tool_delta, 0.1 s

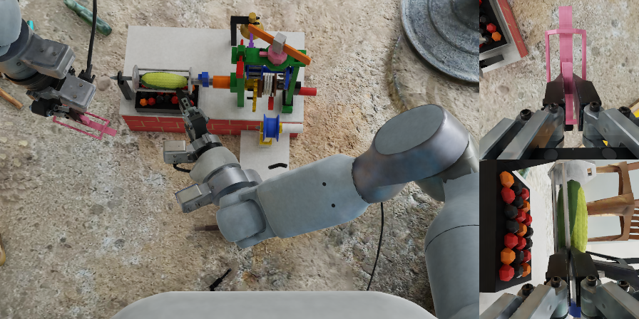R -119 990 402, -43 21 88, 1 -97 23, 4. L -279 891 315, 15 98 -11, -34 -5 -94, 8. Camera 1201, 0 97 26, 100 0 0

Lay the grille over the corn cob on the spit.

R500500500500500500496 L505473497503502494492
